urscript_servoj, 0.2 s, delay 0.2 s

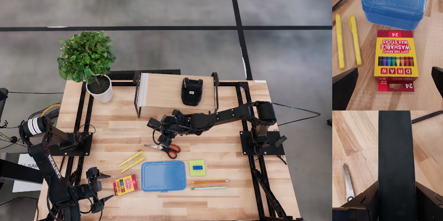R joints 0 109 72 -17 16 21, 55 15 105, 29 56 -78, 89 -45 1, 28. L joints -71 96 50 -43 -48 -89, -213 256 85, 22 -71 -67, -96 -29 0, 79. Camera -291 14 1051, 42 -1 -91, -1 -100 1
servoj([-0.0005, 1.8975, 1.2565, -0.2958, 0.2870, 0.3640]) # right
rq_move(164) # right
servoj([-1.2425, 1.6682, 0.8795, -0.7560, -0.8446, -1.5469]) # left
rq_move(3) # left

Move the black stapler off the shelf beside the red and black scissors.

servoj([-0.0154, 1.9168, 1.1707, -0.1831, 0.2616, 0.3297]) # right
rq_move(222) # right
rq_move(0) # left
